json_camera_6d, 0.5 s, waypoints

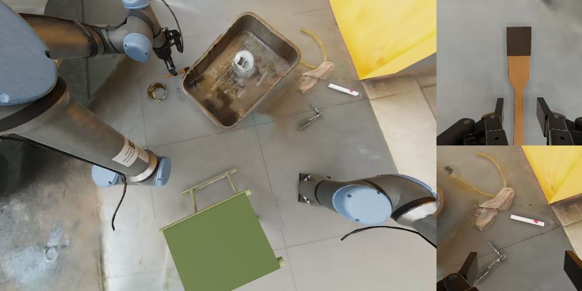R 542 -197 213, 10 -38 92, 99 13 -6, 87. L -245 -417 683, 5 12 99, 31 94 -13, 37. Camera 641, -6 -12 -99
{"right": {"position": [0.542, -0.197, 0.213], "rotation": [0.094, -0.918, -0.386, 0.990, 0.127, -0.060], "gripper": 0.087}, "left": {"position": [-0.245, -0.417, 0.683], "rotation": [0.949, -0.316, -0.011, 0.312, 0.941, -0.133], "gripper": 0.037}}

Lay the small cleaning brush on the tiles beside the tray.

{"right": {"position": [0.542, -0.197, 0.213], "rotation": [0.095, -0.917, -0.386, 0.990, 0.127, -0.060], "gripper": 0.087}, "left": {"position": [-0.250, -0.429, 0.600], "rotation": [0.948, -0.318, -0.012, 0.314, 0.941, -0.130], "gripper": 0.037}}
